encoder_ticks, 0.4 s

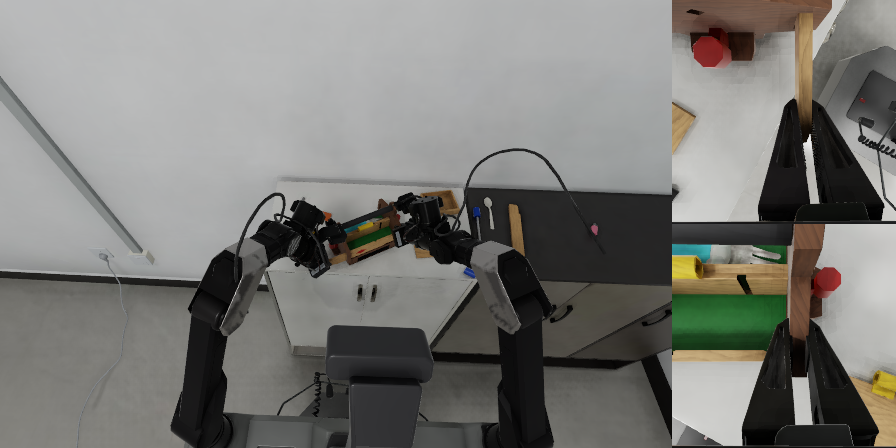R joints 25 125 -86 2 0 -3, 489 -104 76, 65 33 -68, 45 -89 0, 10. L joints -27 120 -89 31 -16 33, 380 86 64, 23 -44 -87, -89 -46 0, 7. Camera -84 50 927, 56 2 -83, 3 -100 0
2328,3469,1070,2068,2048,2015,10,1737,3417,1037,2399,1868,2419,7

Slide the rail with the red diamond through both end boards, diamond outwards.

2328,3479,1051,2101,2048,2015,0,1722,3447,977,2433,1877,2406,3
